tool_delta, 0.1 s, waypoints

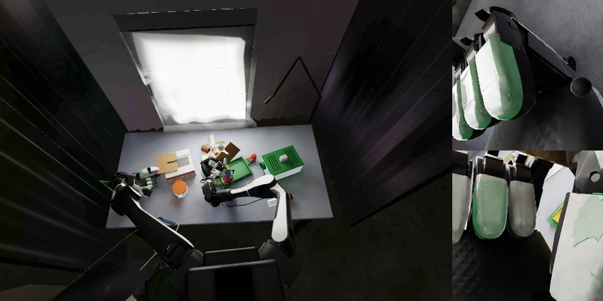R -43 1134 619, 75 40 53, 65 -29 -70, 7, tips 47 88 66, 47 55 69, 23 73 8, 36 71 -7, 49 71 -22. L -407 1194 573, 54 10 83, -8 99 -6, 42, tips 27 -107 77, 27 -37 80, 18 -73 13, 35 -70 1, 50 -70 -13. Camera 1280, -2 86 51, 100 2 0

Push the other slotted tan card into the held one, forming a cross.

R500500500500500500493t500500500i500500500l500500500 L504501512501499501497i500501500m500500500
